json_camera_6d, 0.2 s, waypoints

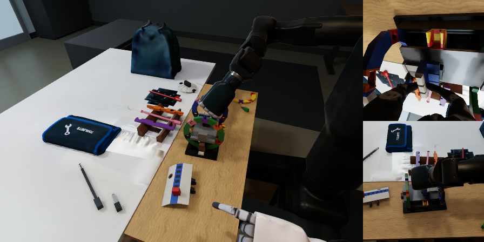R 94 -20 753, -39 36 85, -39 77 -51, 10, tips 10 95 175, 10 127 185, -6 89 119, -24 94 123, -44 99 121. L 102 185 438, -61 -2 79, -71 -44 -55, 78, tips -14 82 177, -13 179 178, 3 103 116, 23 104 115, 41 111 118. Camera 570, 0 -77 -63
{"right": {"position": [0.094, -0.020, 0.753], "rotation": [0.835, 0.526, 0.159, -0.387, 0.769, -0.509], "gripper": 0.010, "thumb": [0.010, 0.095, 0.175], "index": [0.010, 0.127, 0.185], "middle": [-0.006, 0.089, 0.119], "ring": [-0.024, 0.094, 0.123], "little": [-0.044, 0.099, 0.121]}, "left": {"position": [0.102, 0.185, 0.438], "rotation": [-0.359, 0.897, -0.259, -0.707, -0.442, -0.552], "gripper": 0.078, "thumb": [-0.014, 0.082, 0.177], "index": [-0.013, 0.179, 0.178], "middle": [0.003, 0.103, 0.116], "ring": [0.023, 0.104, 0.115], "little": [0.041, 0.111, 0.118]}}

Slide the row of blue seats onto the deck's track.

{"right": {"position": [0.093, -0.016, 0.755], "rotation": [0.836, 0.525, 0.157, -0.389, 0.770, -0.506], "gripper": 0.000, "thumb": [0.010, 0.095, 0.175], "index": [0.010, 0.128, 0.185], "middle": [-0.006, 0.089, 0.119], "ring": [-0.024, 0.094, 0.123], "little": [-0.044, 0.099, 0.121]}, "left": {"position": [0.101, 0.186, 0.438], "rotation": [-0.363, 0.897, -0.252, -0.710, -0.442, -0.548], "gripper": 0.082, "thumb": [-0.014, 0.083, 0.177], "index": [-0.013, 0.179, 0.178], "middle": [0.003, 0.103, 0.116], "ring": [0.023, 0.104, 0.115], "little": [0.041, 0.111, 0.118]}}
